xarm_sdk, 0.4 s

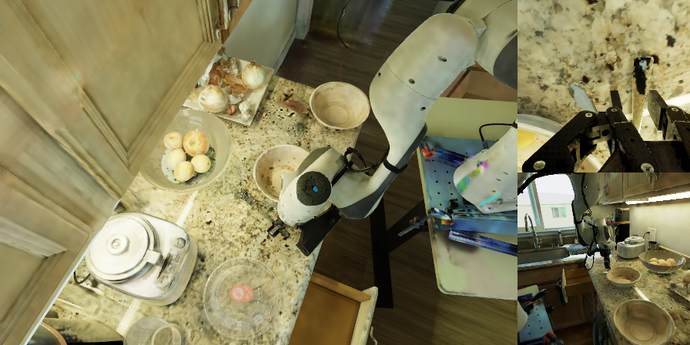R 575 157 29, 11 -11 -99, 65 76 -1, 32. Camera 622 471 961, 3 -45 -89, -100 -8 0
arm.set_servo_cartesian([574.8, 156.8, 28.5, -179.5, 8.9, 139.6])
arm.set_gripper_position(312)

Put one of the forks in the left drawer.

arm.set_servo_cartesian([586.1, 157.3, 13.3, -180.0, 10.1, 139.7])
arm.set_gripper_position(315)
